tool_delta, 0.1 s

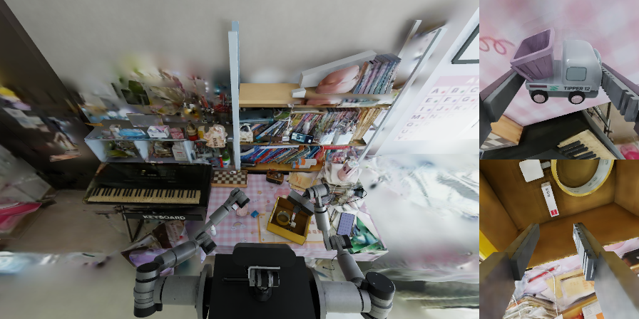R 334 1052 585, 5 96 26, -76 -13 64, 30. L -102 1131 643, -21 95 22, -57 7 -82, 59. Camera 1203, -1 72 70, 100 2 0

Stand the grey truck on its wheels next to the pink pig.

R502499503500501500501 L501500502501506497480
